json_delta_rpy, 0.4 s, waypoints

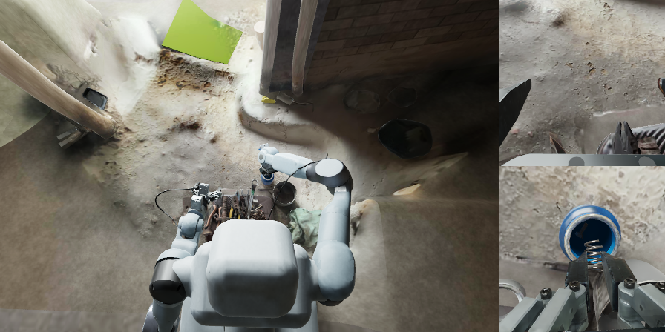R 511 -79 110, 6 -5 -100, 26 -96 7, 13. L 411 214 231, 79 -11 -60, -15 -99 -1, 101. Camera 27 7 1533, 35 1 -94, 4 -100 0

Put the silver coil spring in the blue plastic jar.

{"right": {"position": {"x": 3.7, "y": 0.3, "z": -6.8}, "rotation": {"roll": 0.0, "pitch": -0.4, "yaw": -0.2}, "grip": 0.00}}
